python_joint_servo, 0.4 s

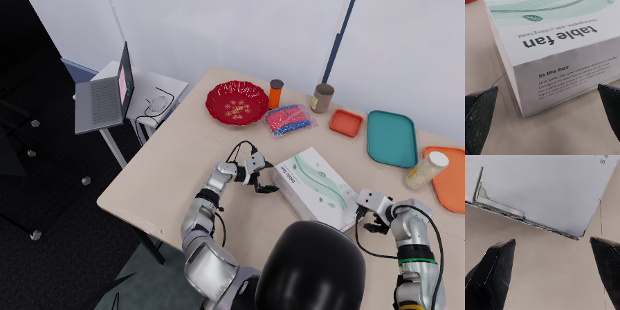R joints -72 -41 46 29 -11 30 74, 386 -130 71, 24 23 -94, 97 -8 23, 61. L joints -32 38 1 32 -18 7 -61, 366 167 64, 58 -74 -35, -78 -63 3, 81. Camera -81 44 811, 49 30 -82, 52 -86 0
right.servo_j([-1.263, -0.713, 0.797, 0.508, -0.196, 0.528, 1.288])
right.gripper.move(0.061)
left.servo_j([-0.555, 0.664, 0.009, 0.553, -0.321, 0.114, -1.070])
left.gripper.move(0.081)

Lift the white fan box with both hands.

right.servo_j([-1.266, -0.685, 0.802, 0.496, -0.207, 0.566, 1.277])
left.servo_j([-0.574, 0.640, -0.007, 0.564, -0.308, 0.111, -1.044])
